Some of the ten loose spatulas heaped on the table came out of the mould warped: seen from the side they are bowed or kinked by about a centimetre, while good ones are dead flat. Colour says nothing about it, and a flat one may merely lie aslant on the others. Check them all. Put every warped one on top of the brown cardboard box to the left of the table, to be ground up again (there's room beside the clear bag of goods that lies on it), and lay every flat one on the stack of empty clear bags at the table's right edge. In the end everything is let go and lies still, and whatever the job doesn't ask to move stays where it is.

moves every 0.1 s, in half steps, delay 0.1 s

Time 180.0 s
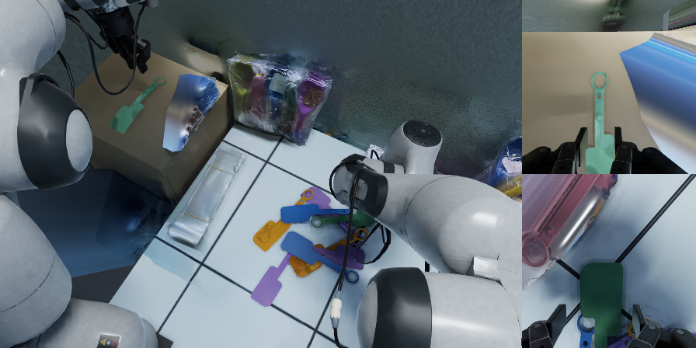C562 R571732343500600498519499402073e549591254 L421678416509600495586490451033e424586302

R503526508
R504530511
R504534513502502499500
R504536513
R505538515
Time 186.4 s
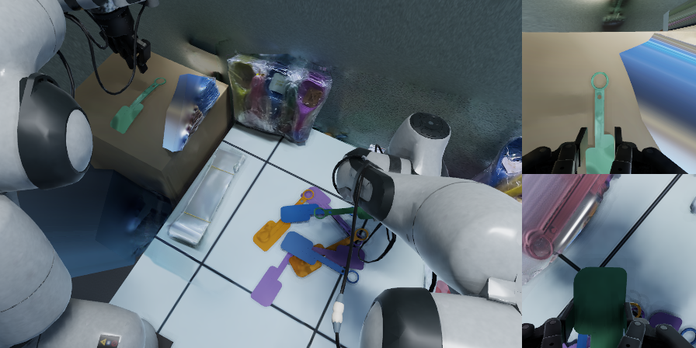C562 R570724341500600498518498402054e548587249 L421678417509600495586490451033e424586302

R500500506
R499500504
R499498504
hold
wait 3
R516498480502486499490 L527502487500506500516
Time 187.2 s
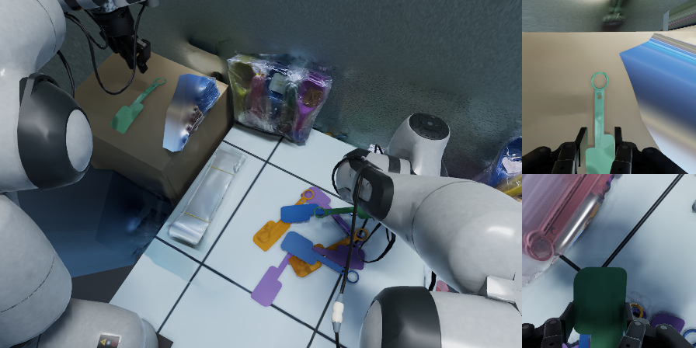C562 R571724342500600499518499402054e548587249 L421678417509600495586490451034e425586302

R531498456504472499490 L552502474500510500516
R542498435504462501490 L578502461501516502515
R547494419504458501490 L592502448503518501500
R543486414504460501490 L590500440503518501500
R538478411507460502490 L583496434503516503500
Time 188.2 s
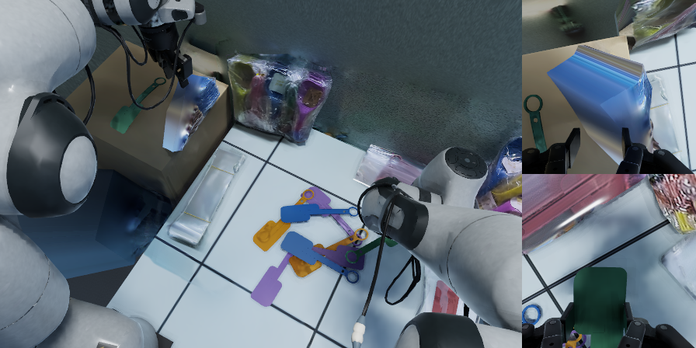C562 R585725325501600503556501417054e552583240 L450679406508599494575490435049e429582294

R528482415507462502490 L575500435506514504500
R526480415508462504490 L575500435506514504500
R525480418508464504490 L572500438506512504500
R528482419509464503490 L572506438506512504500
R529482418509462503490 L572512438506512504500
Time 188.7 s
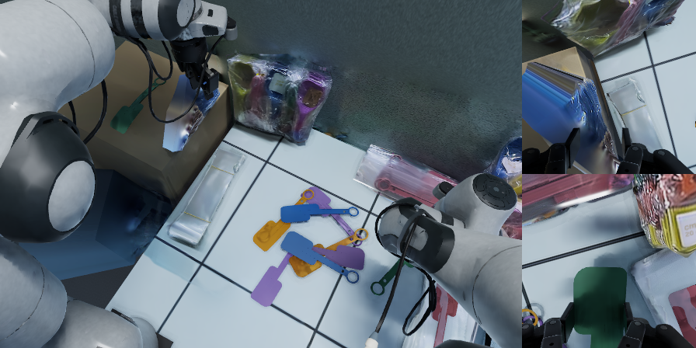C562 R593724314501600505574503433054e553580233 L466680397507600494568491427049e432580290

R526484421509464503490 L568516439506512504500
R528484421509464503490 L568526439506514504500
R529486423509464503490 L567532442506514504500
R528486427509464503490 L563534443506512504500
R530490427509470503490 L563536443506512504500
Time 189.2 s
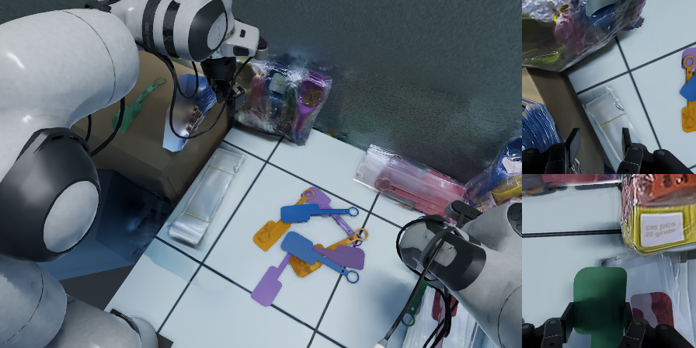C562 R601724303499600507587504451054e554579228 L481685389506600494560492420049e434580287

R531494428508476504490 L564540445506514504500
R529496431508480504490 L561540450506514504500
R524506439507486502490 L564544451506514504500
R518516447507492502490 L564548453506514504500
R512524454507496502490 L563548456506512504500
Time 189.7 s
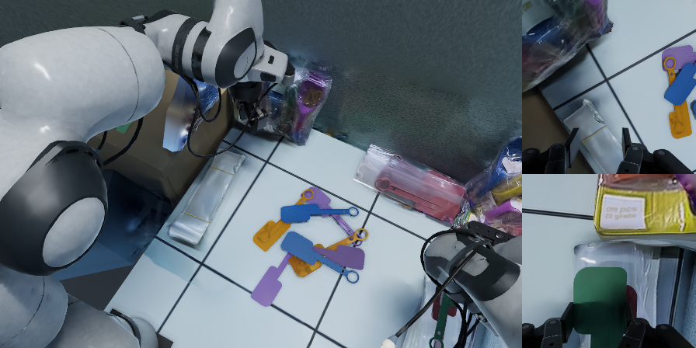C562 R609726294498600509592505462054e556578226 L494691381505600495551493414049e437580287

R504530463505498503490 L566550457506512504500
R501538470 L568552456506514504500
R501540477 L566550459505514503500
R498538482 L568550456505514503500
R497532484 L568550458505514503500
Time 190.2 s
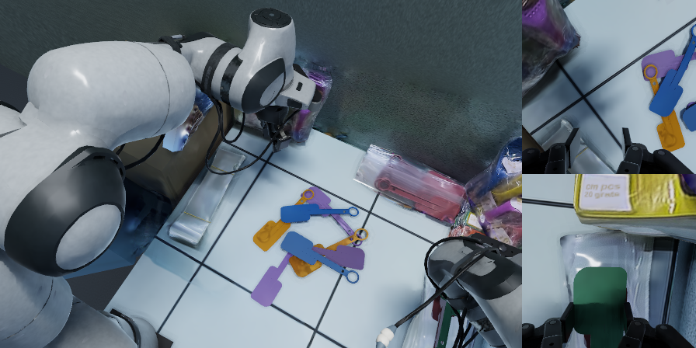C562 R611731290498599510592506462054e557579228 L508700374504600495542494409049e442582289

R496526487 L564548459506512504500
R493516492 L566548459505512503500
R493510492 L571548459505514503500
R494504494 L569544462505514503500
R496502493503498503519 L574544462505514503500
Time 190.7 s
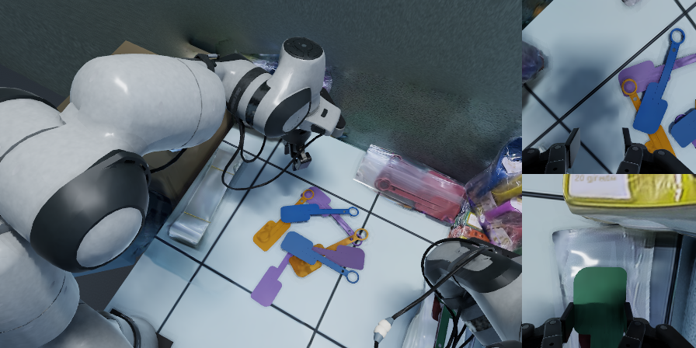C562 R611734290498600510592506462054e559580231 L521709366502600496533496406049e448585292

R496502493503498503519 L576544464505514503500
R496502493503498503519 L575544466505514503500
R496496493503498501512 L577546466505514503500
R496488493 L580546467504514501500
R496484493 L578544467504512501500
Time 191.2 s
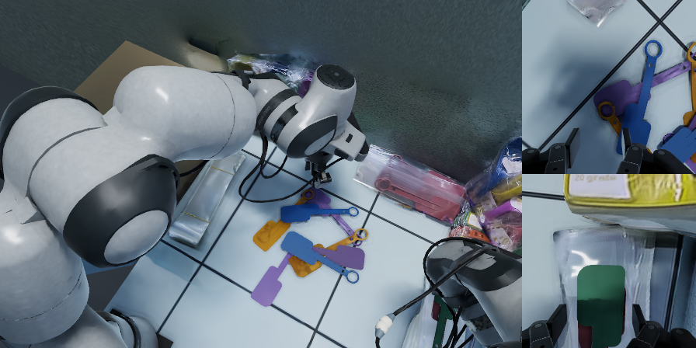C562 R611734290497599511593507463073e559580230 L534717359501600497522497403049e454589295

R494466494 L580544467504512501500
R494448494 L581546464504514501500
R494434494 L581544466504514501500
R491424492 L578542467504514501500
R490424489 L571538472504512501500
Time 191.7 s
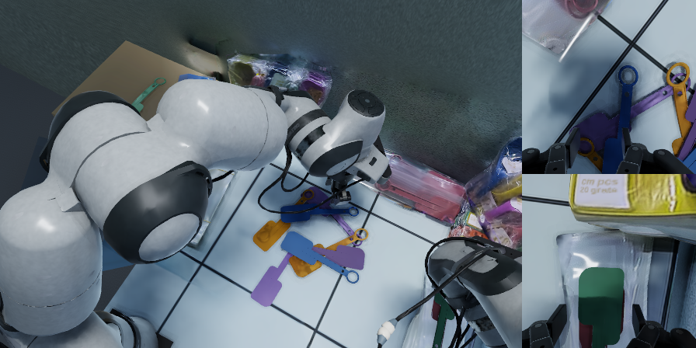C562 R612729291498599511593506464073e557579227 L547725352499600498512498401049e462595298

R489430485 L561532475504508501500
R490442482 L552524480504506499500
R489452480 L543518483504504499500
R489466479 L536512488
R489476479 L530510490
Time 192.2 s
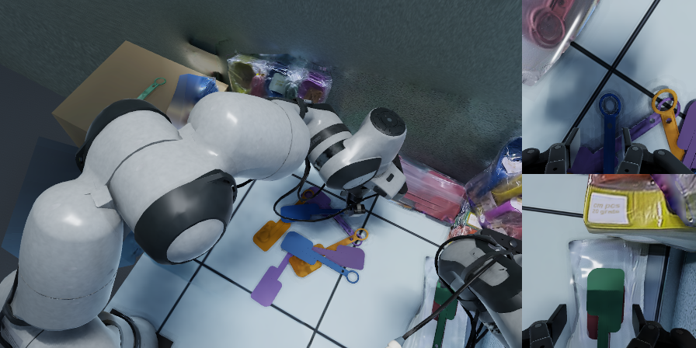C562 R612721292497599513593507464073e554577221 L556730348499600498507499400049e468600299

R489482479 L526508489
R489484479 L523508488
R489486479 L523508488
R490486482 L523508488
R492486488 L521506489
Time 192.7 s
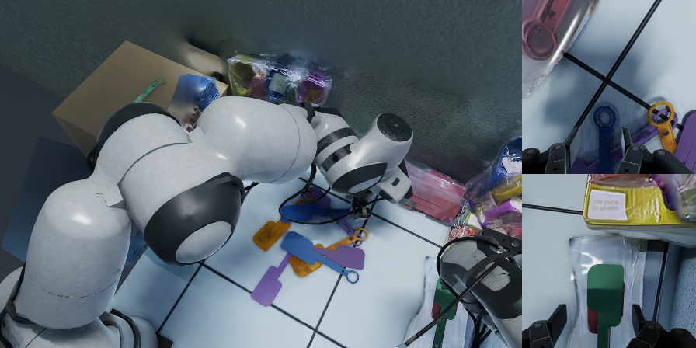C562 R611720290497599511593507463073e553576219 L559732347499600499507499400049e470602300

R494492494 L518504492
R496496499 L513500494
L509498497
R499504504 L507498496
R500504506 L507496496
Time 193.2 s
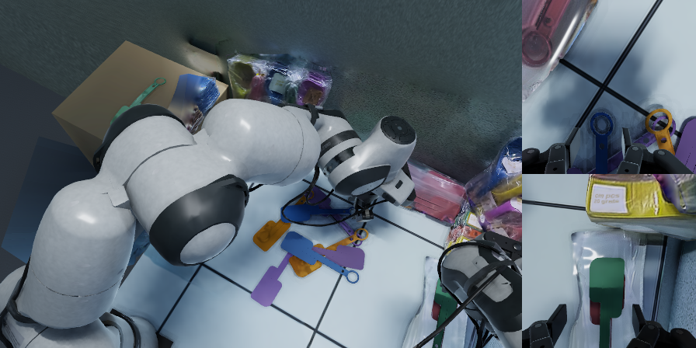C562 R610718288497599511593507463073e552576216 L560733347499600499507499400049e471603300

R502504506 L506498494
R502504506 L504498494
R501504504
R503504503
R505504503
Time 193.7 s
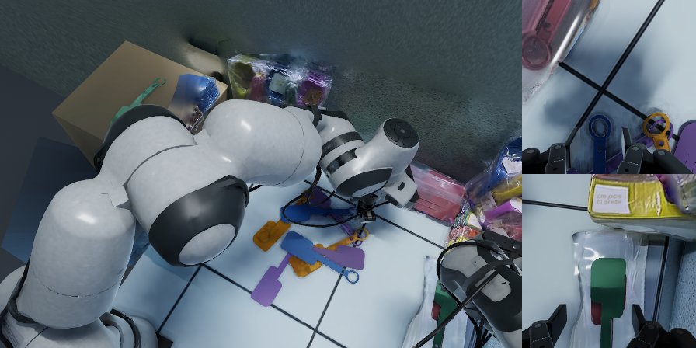C562 R610718289497599511593507463073e552576216 L561733346499600500507500400049e471603300

R505504503
R505504503
R503504503
R503504503
R503504503
R503504503
R505504503
R506502504
R504500505
R503500503
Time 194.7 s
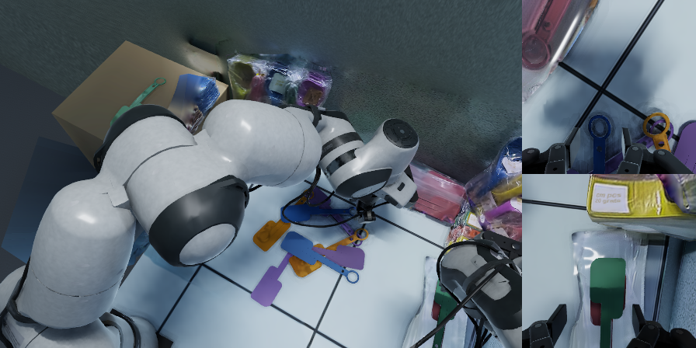C562 R610719289497599511593507463073e552576217 L561733346499600500507500400049e471603300

hold
hold
hold
hold
L487496500500502500489
L478496499500502500489
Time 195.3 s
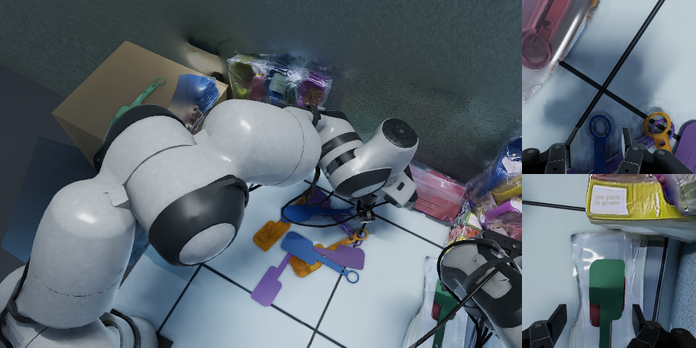C562 R610719289497599511593507463073e553576217 L561733346499600500508500400048e471603300

L472496499498502501490
L470494498
L476492498
L480490496
L481490494499506498500
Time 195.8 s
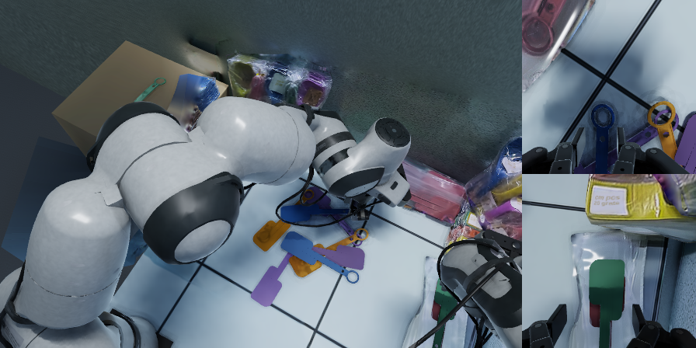C562 R610719289497599511593507463073e553576217 L557733347499600500509500400038e469601300

L479492494499508498500
L477492495499508498500
L480492496500506500500
L486492496498506501500
L492492496498506501500
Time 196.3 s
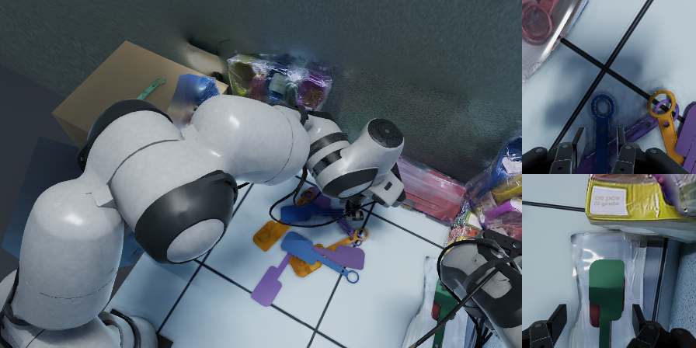C562 R610719289497599511593507463073e553576217 L554733346499600500508500400038e468600299

L495494497498506501500
L497494497
L495494497
L495494497
L497494497
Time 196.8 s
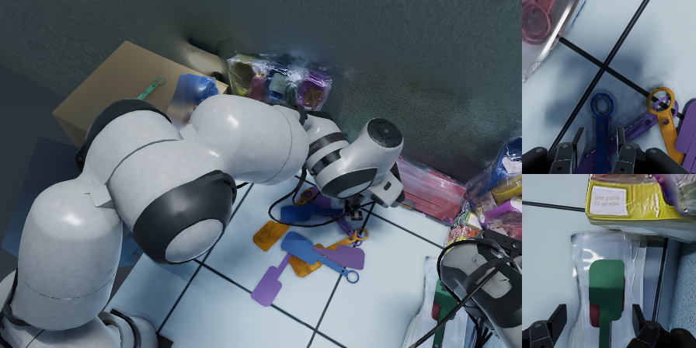C562 R610719289497599511593507463073e553576217 L554733346499600500506500400038e468599299

L497496497
L499498496
hold
hold
hold
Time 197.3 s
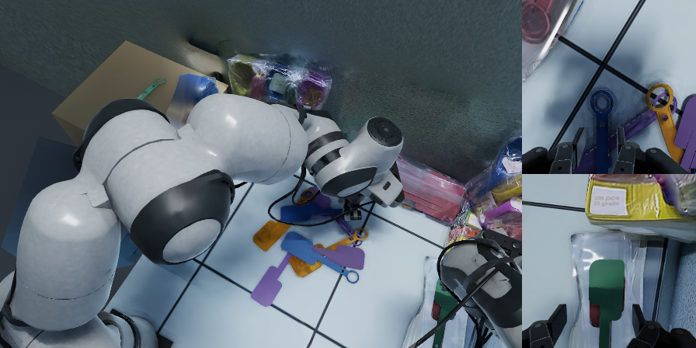C562 R610719289497599511593507463073e553576217 L553732346499600500505500400038e467599299

hold
hold
L515500499499498498511
L523500501499500498511
L530502502499500498510
L535502505
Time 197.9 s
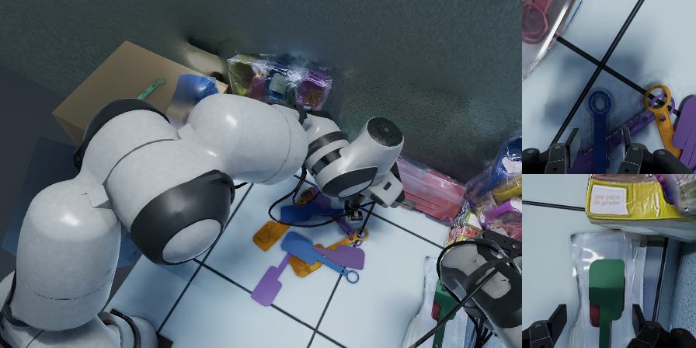C562 R610719289497599511593507463073e553576217 L554732345499600499505499400049e467599299

L532504506
L532508508
L534512507
L539516508
L542518507
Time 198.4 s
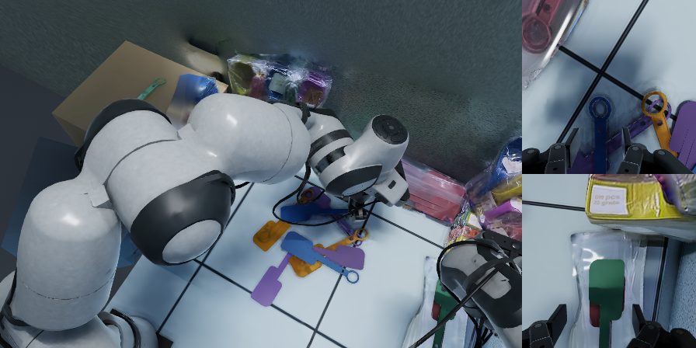C562 R610719289497599511593507463073e553576217 L556730346500600499505499400049e468599299

L538518506
L532518506
L525516506
L522514508
L519512506
